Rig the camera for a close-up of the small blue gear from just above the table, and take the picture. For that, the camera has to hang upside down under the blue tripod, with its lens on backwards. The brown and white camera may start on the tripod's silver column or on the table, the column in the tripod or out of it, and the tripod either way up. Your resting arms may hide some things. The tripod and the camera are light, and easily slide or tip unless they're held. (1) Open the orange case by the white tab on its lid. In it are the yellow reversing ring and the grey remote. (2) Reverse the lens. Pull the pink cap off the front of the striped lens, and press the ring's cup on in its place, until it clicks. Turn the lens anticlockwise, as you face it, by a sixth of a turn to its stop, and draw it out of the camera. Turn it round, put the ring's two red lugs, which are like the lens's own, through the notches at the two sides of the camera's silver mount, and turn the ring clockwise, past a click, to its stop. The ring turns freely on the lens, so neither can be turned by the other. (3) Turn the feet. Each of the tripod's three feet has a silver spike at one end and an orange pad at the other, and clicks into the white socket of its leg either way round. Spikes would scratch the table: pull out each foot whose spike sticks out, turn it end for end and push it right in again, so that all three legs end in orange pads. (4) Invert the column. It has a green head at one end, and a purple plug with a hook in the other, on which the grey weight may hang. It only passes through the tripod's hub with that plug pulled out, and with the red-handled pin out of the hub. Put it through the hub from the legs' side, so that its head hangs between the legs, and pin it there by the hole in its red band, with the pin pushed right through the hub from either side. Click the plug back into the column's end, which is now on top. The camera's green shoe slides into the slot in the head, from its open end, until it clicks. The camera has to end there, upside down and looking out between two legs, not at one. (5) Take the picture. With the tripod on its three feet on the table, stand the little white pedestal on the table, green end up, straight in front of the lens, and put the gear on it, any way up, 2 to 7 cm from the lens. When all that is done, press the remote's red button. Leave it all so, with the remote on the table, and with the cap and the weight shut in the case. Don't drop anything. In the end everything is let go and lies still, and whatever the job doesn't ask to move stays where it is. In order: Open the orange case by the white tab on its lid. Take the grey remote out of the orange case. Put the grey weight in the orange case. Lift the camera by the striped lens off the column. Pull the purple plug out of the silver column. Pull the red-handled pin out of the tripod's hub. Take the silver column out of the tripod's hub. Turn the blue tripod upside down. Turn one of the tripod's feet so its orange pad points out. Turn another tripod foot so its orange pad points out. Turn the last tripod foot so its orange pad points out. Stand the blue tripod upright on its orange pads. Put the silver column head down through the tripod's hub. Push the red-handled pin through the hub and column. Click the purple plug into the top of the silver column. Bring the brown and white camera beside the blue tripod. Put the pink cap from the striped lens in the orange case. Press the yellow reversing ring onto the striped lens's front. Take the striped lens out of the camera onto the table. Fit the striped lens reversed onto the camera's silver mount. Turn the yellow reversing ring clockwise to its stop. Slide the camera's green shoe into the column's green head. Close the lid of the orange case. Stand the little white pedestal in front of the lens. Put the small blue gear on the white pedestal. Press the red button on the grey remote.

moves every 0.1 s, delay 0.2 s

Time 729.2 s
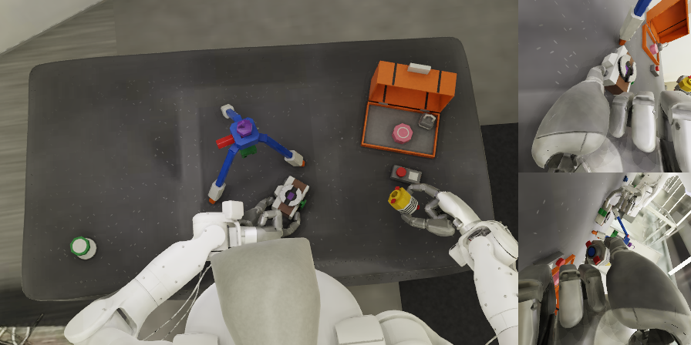C576 R590859321413548508476472407044e627802219 L515877325548531582586498450059e418834247

R493495499498507509490
R493495499497507509490
R490493500495509512490
R493496499496506508490
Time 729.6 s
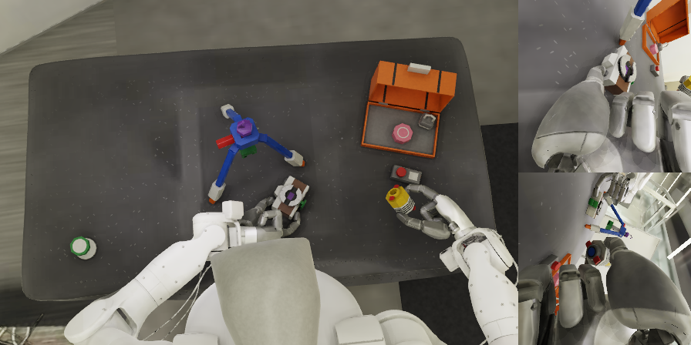C576 R586857321408535517470464411044e624805215 L515877325548531582586498450059e418834247

R492497500495505507490
R488496502491507511490
R492497501494505507490
R492498502493505506490
